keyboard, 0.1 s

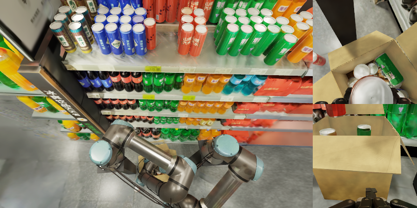R 123 1720 -83, -15 55 82, 98 0 18, 1. L -11 1540 135, -22 97 12, 35 -4 94, 57. Camera 2001, 0 89 45, 100 0 0

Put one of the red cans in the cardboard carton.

R> x1 L> d1 f6 w7 q3 x40
